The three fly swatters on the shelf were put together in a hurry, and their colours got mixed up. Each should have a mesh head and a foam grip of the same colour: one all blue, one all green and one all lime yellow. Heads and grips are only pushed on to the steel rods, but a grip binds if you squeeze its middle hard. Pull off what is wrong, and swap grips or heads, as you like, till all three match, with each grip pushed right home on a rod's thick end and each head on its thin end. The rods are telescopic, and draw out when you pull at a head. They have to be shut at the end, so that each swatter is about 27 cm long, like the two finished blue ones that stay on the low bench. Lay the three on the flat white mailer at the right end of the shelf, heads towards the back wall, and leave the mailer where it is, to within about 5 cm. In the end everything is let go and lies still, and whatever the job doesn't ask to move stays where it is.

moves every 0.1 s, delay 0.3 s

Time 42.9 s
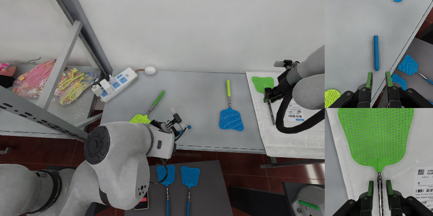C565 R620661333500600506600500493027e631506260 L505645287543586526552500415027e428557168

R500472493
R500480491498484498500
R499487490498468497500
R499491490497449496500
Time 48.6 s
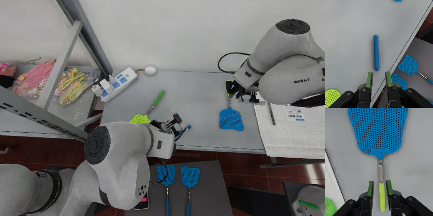C565 R576652334500600500401500512027e623508262 L505645287543587526552500415027e428558168

R500504499
R499509499
R498516499500499501500
R497520499
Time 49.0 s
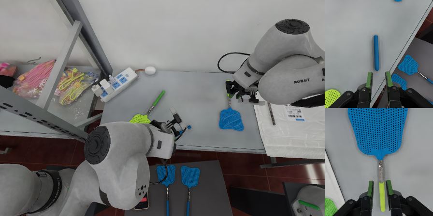C565 R576652334500600500401500512027e623508262 L505645287543587526552500415027e428558168

R496521501
R495519503
R495517504
R497515505
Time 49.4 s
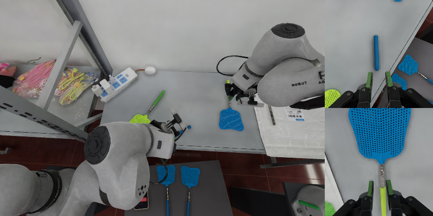C565 R577655332502600499401502512027e623509264 L505645287543587526552500415027e428558168

R497513506
R498513506
R497511505
R497509505
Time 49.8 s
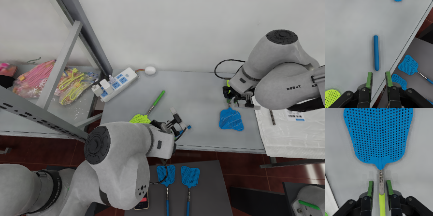C565 R576660332501600498401501511027e623511267 L505645287543587526552500415027e428558168

R497508504
R497506504
R497504504
R497503504
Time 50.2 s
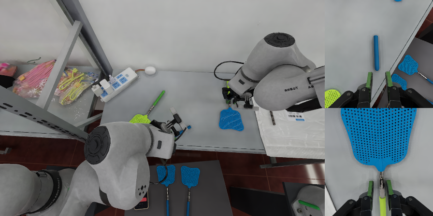C565 R576662332501600498401501512027e623512269 L505645287543587526552500415027e428558168

R497503504
R497503504
R497503504
R497503504
R497502504
R497502503
R498502501
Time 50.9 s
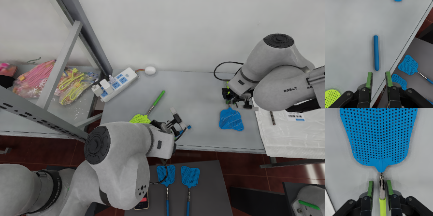C565 R576663332501600498401501512027e623513270 L505645287543587526552500415027e428558168

hold
hold
hold
R500500501501500500473
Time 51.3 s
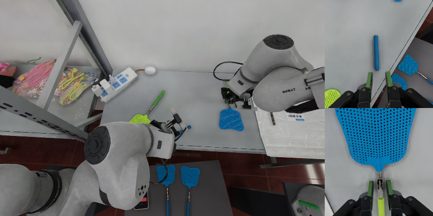C565 R575663333500600499401500512027e622513270 L505645287543587526552500415027e428558168

R500500500500500500473
R500500499500500500476
R500500499500500500485
R500500499500500500492
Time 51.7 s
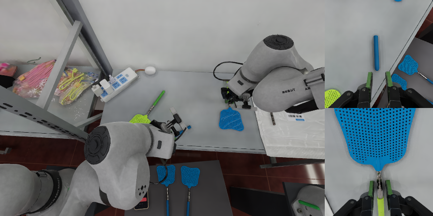C565 R575664333500600500401500512020e622513270 L505645287543587526552500415027e428558168

R500500499500500500492
R500500499500500500492
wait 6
R500495499
R500490500
R500478500
R501466499
R501462498
R503463496
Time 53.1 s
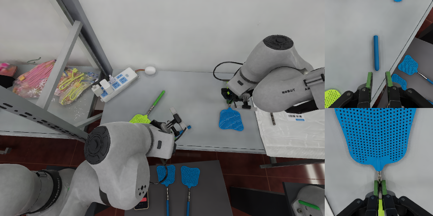C565 R575664333500600500401500512009e622513270 L505645287543587526552500415027e428558168

R506472494498515499492
R508481493498531499492
R508488491497552499492
R508492490497565499492
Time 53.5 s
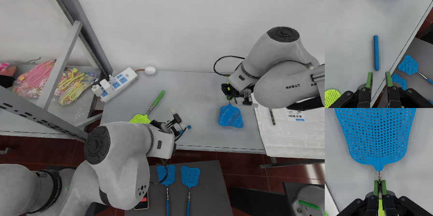C565 R573657335499600502401499513009e622511266 L505645287543587526552500415027e428558168

R507493490497573499492
R506492491498577499492 Le502495502
R505491491498579500492 Le502494503
R505490492498580500492
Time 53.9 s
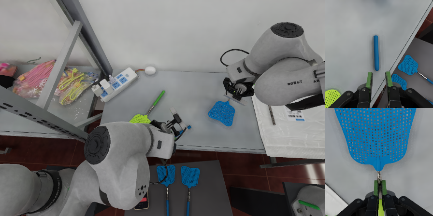C565 R574655335499600502420498560009e621509264 L505645287543587526552500415027e428558168

R504490492498580500492
R504490492499580500492
R504490492499580500492
R504490492499580500492
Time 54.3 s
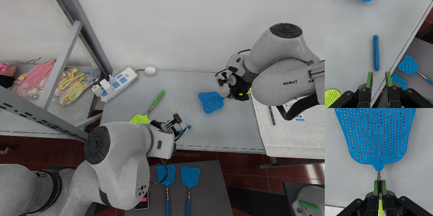C565 R574655335500600501477499597009e619509263 L505645287543587526552500415027e428558168

R504491492499581501492
R503491492498581501492
R503491492498581501492
R503492492498580501492
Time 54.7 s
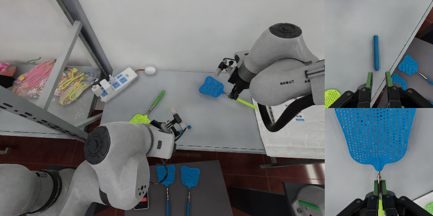C565 R574655335501600502562498578009e617509262 L505645287543587526552500415027e428558168

R502492492499573501492
R502492492498566501492
R494493490498547501492
R486494487498531501492
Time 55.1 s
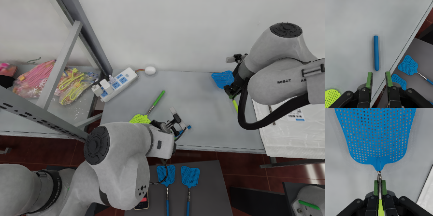C565 R575655335501600501598499518009e615509260 L505645287543586526552500415027e428557168

R473495483499522501492
R463497481499519500492
R459498481499518500492 Le503496503
R457500483499517500492 Le503495503
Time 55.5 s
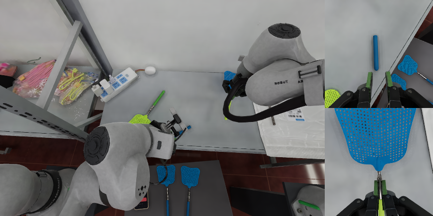C565 R573655334501600501592500462009e613509259 L505645286543586526552500415027e428556169

R457503485498517499492
R457505486498518499492
R470505490498514499492
R470506490498514498492 L500501506
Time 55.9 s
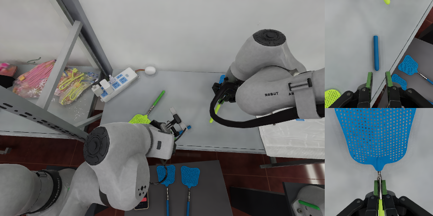C565 R562654329500600502585501448009e610509257 L505645287543586526552500414027e428556169

R468506489498515498492 L500501512
R462505487498516498492 L500501516
R470504489497512498492 L502501513
R472504490497512497492 L503501517
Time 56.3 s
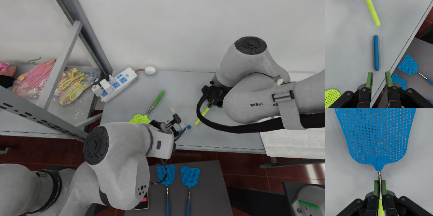C565 R548655325500600503575502434009e604511257 L504645287543586526552500415027e428555169

R476504492497511497492 L504502519
R478503492497511497492 L504502521
R479503492497510497492 L504502521
R483502493497509497492 L505501518
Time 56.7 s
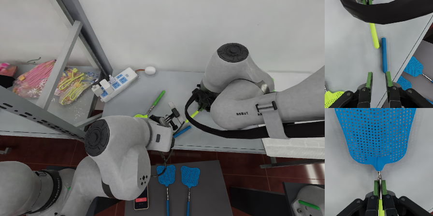C565 R539656321500600504567503426009e599513257 L503645292542586528553502415027e432555171

R487502494497507497492 L506501513
R491501495497506497492 L506501509
R493501496497505498492 L506501507
R493500496497504498492 L505501506
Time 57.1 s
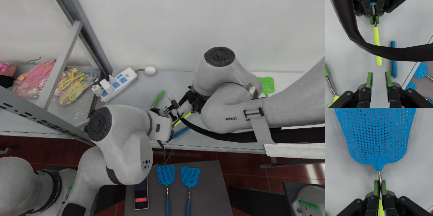C565 R531657319500600504558503419009e595516256 L503646299542587528553502415027e439555175

R494500495497504498492 L505500507
R493500494497504497492 L505500508
R495500494497504497492 L505500507
R497500495497503497492 L505500504
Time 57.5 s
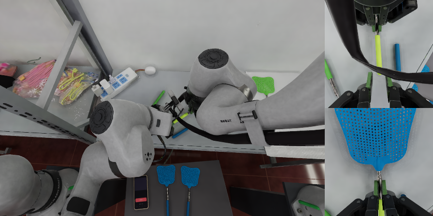C565 R528658319500600504555503417009e593517256 L503646302542587528553502415027e442555177

R500500497497502498492 L505501501
R502500498497501498492 L505501499
R503499498497501498492 L505501498
R503499498497501498492 L505501498
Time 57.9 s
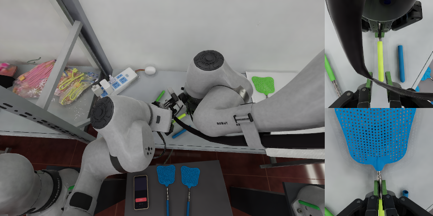C565 R525658318501600504553503415009e592517256 L503646305542587527553501415027e445554179

R503499497497501498492 L505501498
R503499497496501498492 L504500500
R503499497496501498492 L502499502
R502499497496501498492 L501499503
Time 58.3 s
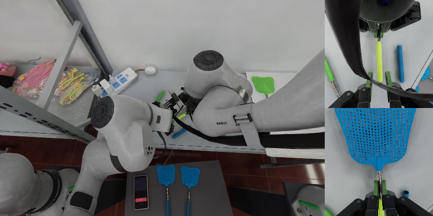C565 R525658318501600504552503415009e592518256 L503646304542587526552501415027e445555179

R502499497497501498492 L500499502
R502499497497501498492
R503499497497501498492
R503499497497500498492
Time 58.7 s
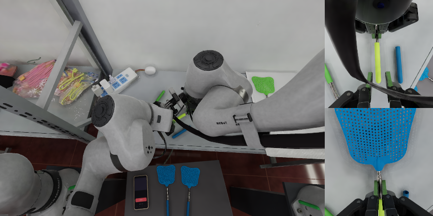C565 R525658318501600504552503415009e592518256 L504646304543587526552500414027e445556179

R503499497496500498492
R503499497496500498492
R503499497496500498492
R503499497497500498492
R503499497497500498492
R502499497497500498492
R502499497497500499492
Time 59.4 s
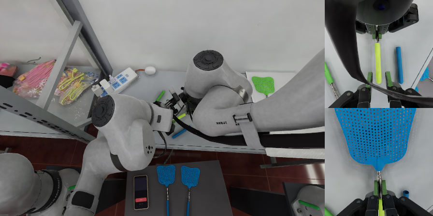C565 R526658318501600504552503415009e592518256 L504646304543587526552500414027e445557179

R501499498497500499492
R501499498
R501499498
R502500498
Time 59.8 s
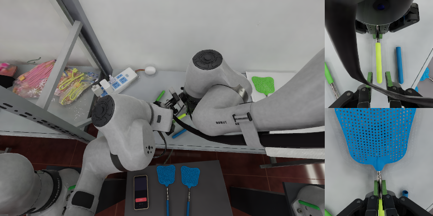C565 R526658318502600504552502415009e592518256 L504646304543587526552500414027e445557179

R502500497
R501500498
R501500498
hold
L501504500
L502509500
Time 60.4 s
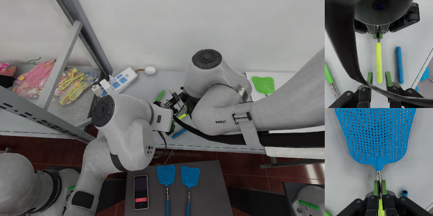C565 R526658318502600503552501415009e592518256 L504646304543587526552500414027e445557179

L502516501
L502522501
L501524503
L501521505
L501518507
L501516507
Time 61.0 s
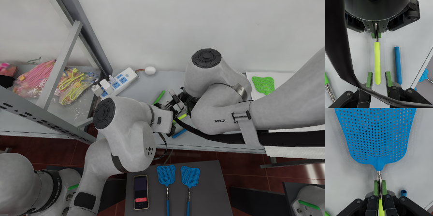C565 R526658317503600502552500414009e592518256 L505648303544586525552499415027e445558178

L501515506
L501515505
L501514505
L500513504
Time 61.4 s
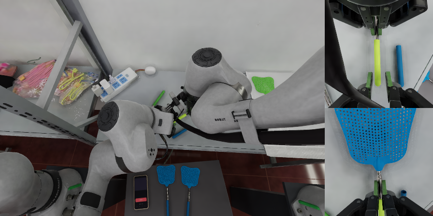C565 R526658317503600501552500415009e592518256 L505653303543586526553499415027e447561179

L500512504
L500509504
L500508504
L500506505
